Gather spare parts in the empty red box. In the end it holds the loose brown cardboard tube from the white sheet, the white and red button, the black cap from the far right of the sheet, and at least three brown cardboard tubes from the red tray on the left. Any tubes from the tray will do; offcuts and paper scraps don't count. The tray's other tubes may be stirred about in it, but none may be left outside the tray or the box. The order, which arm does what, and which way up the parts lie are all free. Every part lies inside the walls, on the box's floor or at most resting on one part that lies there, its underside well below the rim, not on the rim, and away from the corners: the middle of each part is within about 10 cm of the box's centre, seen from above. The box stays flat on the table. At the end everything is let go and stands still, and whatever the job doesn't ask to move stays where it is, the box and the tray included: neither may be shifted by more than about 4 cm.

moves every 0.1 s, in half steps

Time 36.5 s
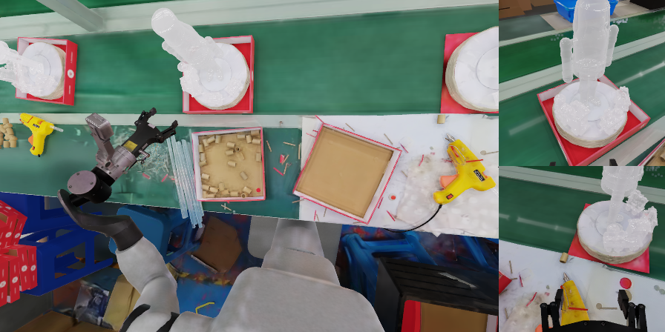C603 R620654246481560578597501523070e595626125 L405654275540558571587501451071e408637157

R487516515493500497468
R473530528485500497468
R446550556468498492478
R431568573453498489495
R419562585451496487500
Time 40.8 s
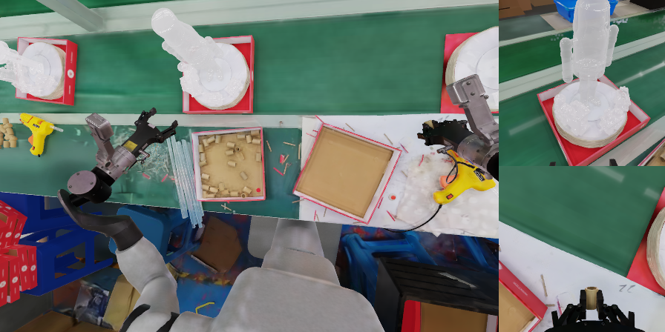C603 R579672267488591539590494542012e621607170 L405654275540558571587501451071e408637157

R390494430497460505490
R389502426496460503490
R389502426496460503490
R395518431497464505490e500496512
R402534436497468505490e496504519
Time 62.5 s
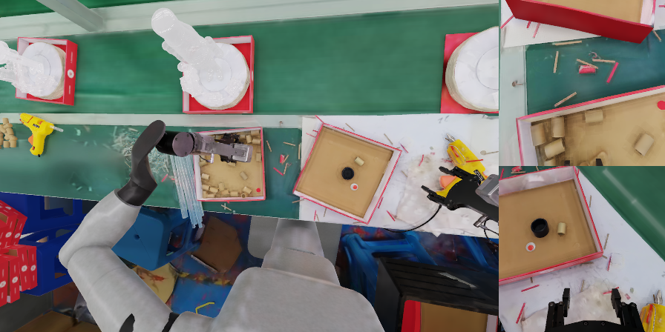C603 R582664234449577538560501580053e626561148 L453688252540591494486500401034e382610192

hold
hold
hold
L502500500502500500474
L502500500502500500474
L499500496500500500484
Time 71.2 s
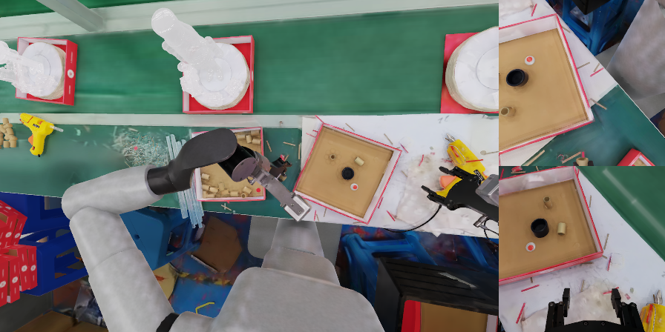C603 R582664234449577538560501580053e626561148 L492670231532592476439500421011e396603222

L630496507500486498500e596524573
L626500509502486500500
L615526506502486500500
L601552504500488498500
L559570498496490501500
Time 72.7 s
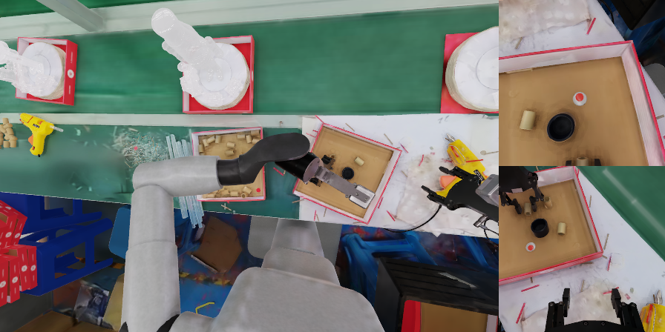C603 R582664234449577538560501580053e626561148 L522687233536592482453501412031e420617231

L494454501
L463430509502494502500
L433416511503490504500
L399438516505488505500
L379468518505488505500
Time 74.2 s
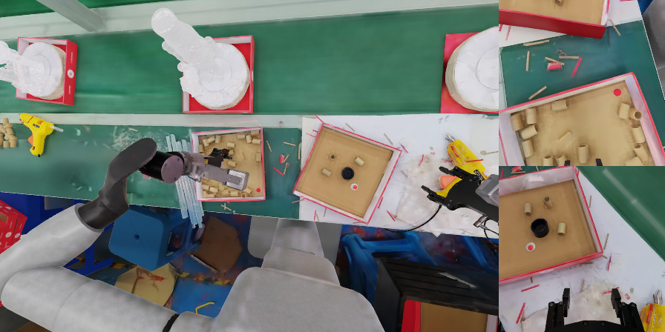C603 R582664234449577538560501580053e626561148 L445674240528596495479501402033e374582192

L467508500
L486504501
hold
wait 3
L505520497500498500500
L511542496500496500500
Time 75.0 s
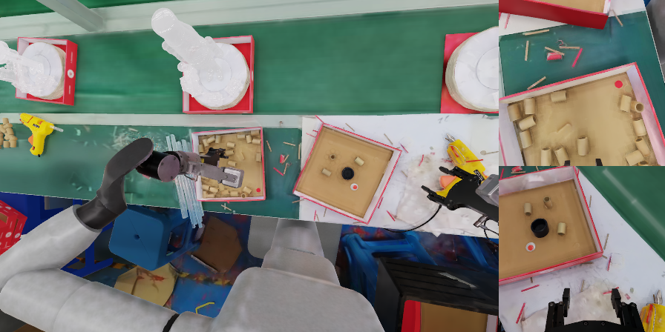C603 R582664234449577538560501580053e626561148 L443676240527596496481501402033e373581191

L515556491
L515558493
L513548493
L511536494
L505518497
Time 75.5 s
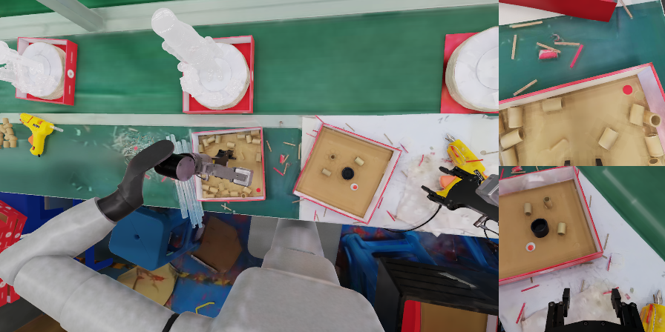C603 R582664234449577538560501580053e626561148 L446688239527596495482500402033e375587196

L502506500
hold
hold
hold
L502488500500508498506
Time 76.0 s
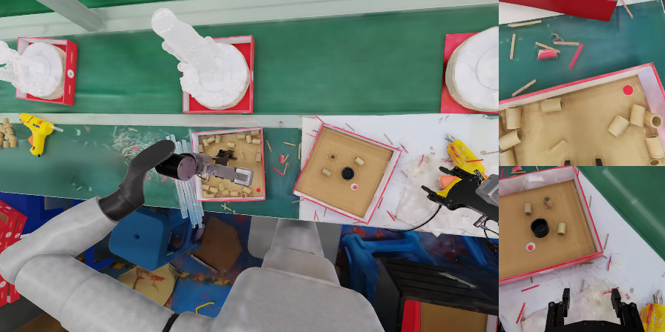C603 R582664234449577538560501580053e626561148 L446688239527596494481500402034e375587196

L502476500500516498506
L504460501501530494500
L509452496500544492500
L512456487498550492500
L518462480498550490500
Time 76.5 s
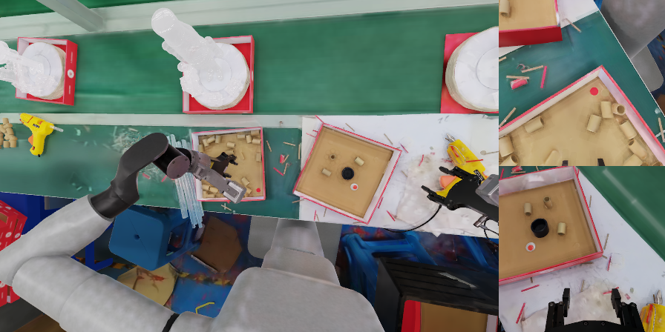C603 R582664234449577538560501580053e626561148 L448679235529594482448500415039e375586197

L524472475496548491500
L525480473496546493500
L524486477497534495500
L521488482497522496500
L513492491500512498500
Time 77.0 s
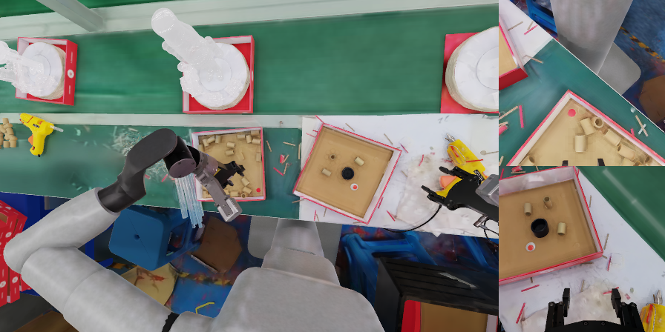C603 R582664234449577538560501580053e626561148 L453676228526592470425500433039e377589201

L506496499
hold
hold
L507516495
L512536489
L515550481
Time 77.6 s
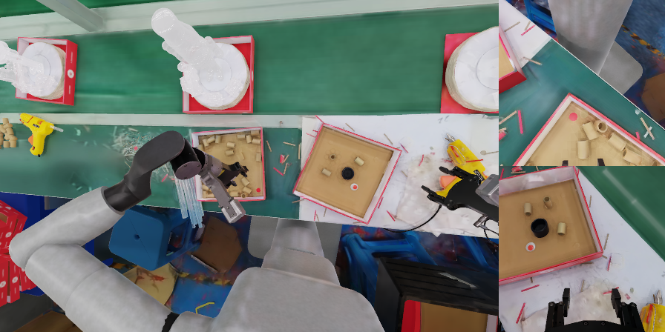C603 R582664234449577538560501580053e626561148 L455678228526592471424501435039e378590202

L515554481
L513544481
L509534484
L504518491
L501506496
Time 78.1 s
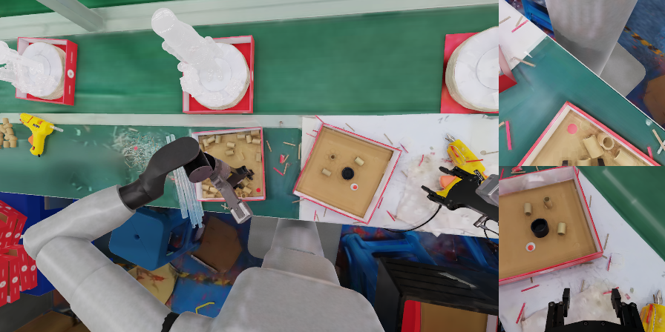C603 R582664234449577538560501580053e626561148 L457688224526592470424501435039e380595204

hold
hold
L498504500500500500469
L498506500500500500469
L500504498500500500480
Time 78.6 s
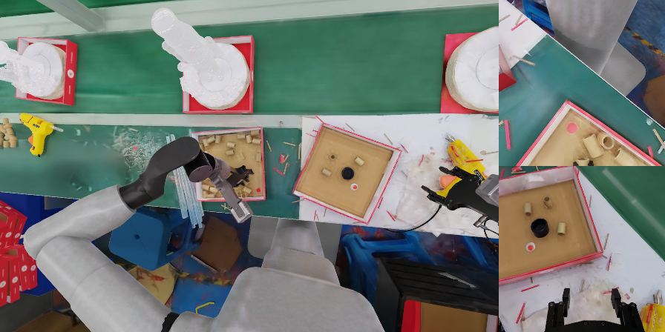C603 R582664234449577538560501580053e626561148 L457688225526592470424500435011e380595204

hold
hold
hold
L500478500
L500458500
L518424507502496500500
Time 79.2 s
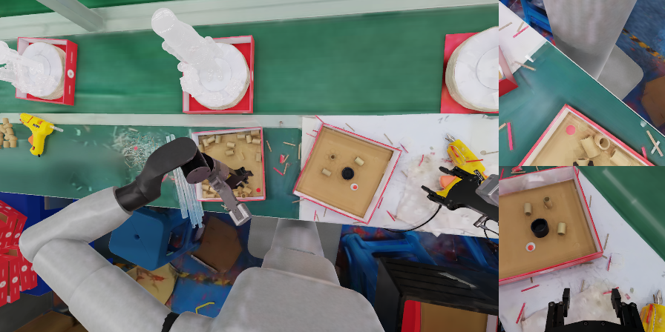C603 R582664234449577538560501580053e626561148 L458683223526592469424499435011e380594204

L536402507502494500500
L577422509504494497500
L610454511504494497500
L629478503502494498500
L633488502502494498500
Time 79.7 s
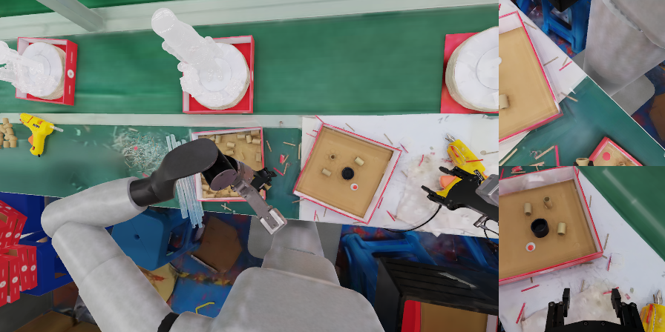C603 R582664234449577538560501580053e626561148 L481670225528592472430500429011e388599215

L633496500500494498500
L631496500500494498500e600530584
L631498502500494498500e605520579
L627500505502494500500
L615524502502494500500
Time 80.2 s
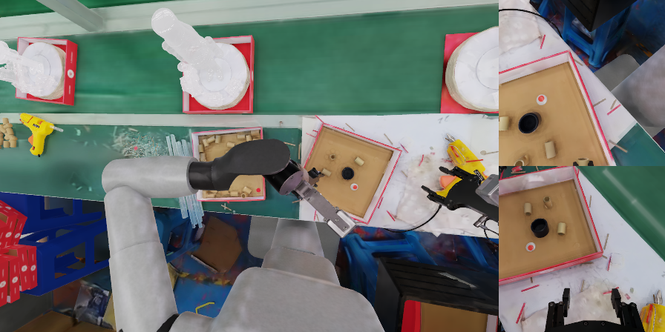C603 R582664234449577538560501580053e626561148 L513671225531591474435501424011e413609233

L602550500500494500500
L563570498
L530574496498496500500e532524496
L507560496e509514494
L500544498
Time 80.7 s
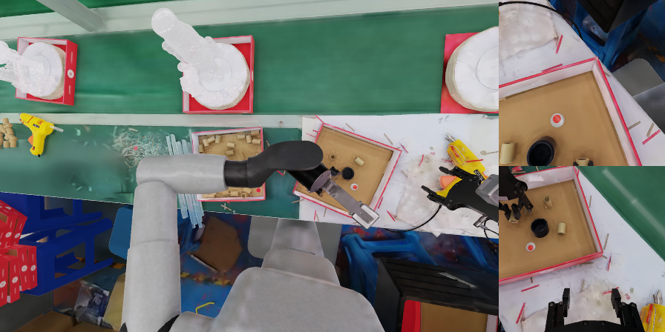C603 R582664234449577538560501580053e626561148 L525685225532591475438500422011e425616234

L500522500
L500508500
hold
hold
hold
L498498500500500500530
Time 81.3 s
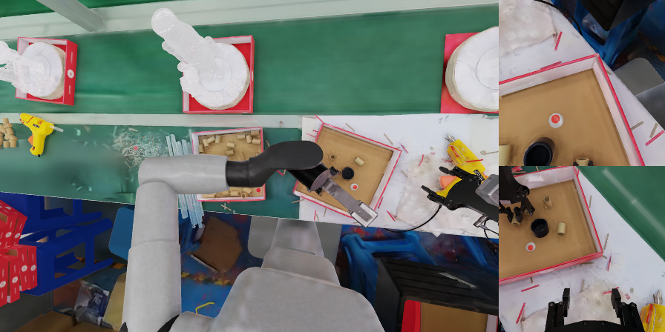C603 R582664234449577538560501580053e626561148 L525687225532591475438500422015e425616234

L498498500500500500530
L496480503500496500521
L495460503500494498500
L478432515499490496500
L458416527499484496500
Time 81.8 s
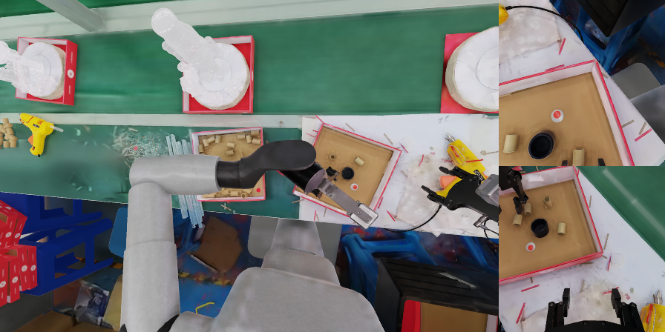C603 R582664234449577538560501580053e626561148 L522678226534591475443500418040e420614233

L431426544499478496500
L411444553499476494500
L397464557499474494500
L395474556497476495500
L396480553497478496500
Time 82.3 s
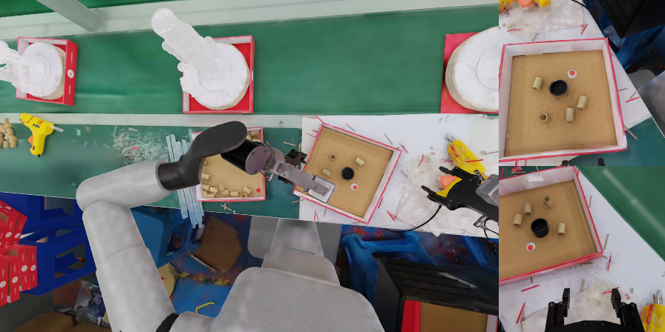C603 R582664234449577538560501580053e626561148 L499666239544588481460500408040e397605223

L398482553500478498500
L424488540500486498500
L446492527500492500500
L474496513
L491498506
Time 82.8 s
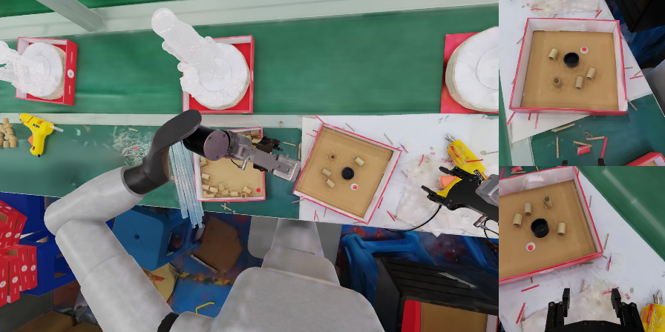C603 R582664234449577538560501580053e626561148 L485664246546588485469500405040e387599215

hold
hold
hold
hold
hold
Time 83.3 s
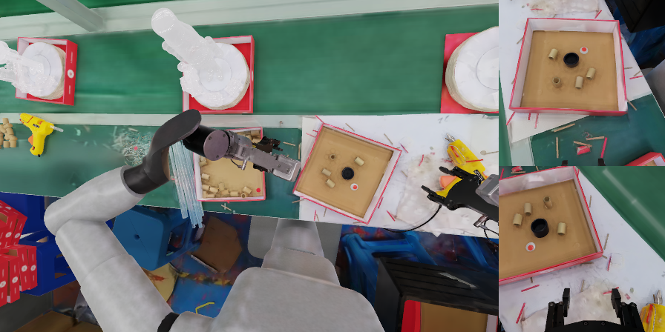C603 R582664234449577538560501580053e626561148 L485664246546588485469500405040e387599215

hold
hold
hold
hold
hold
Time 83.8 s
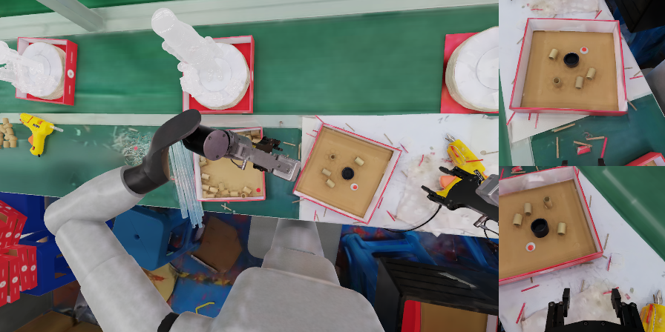C603 R582664234449577538560501580053e626561148 L485664246546588485469500405040e387599215

hold
hold
hold
hold
hold
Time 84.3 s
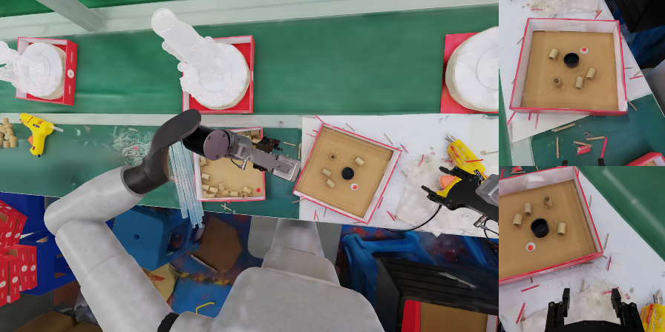C603 R582664234449577538560501580053e626561148 L485664246546588485469500405040e387599215

done
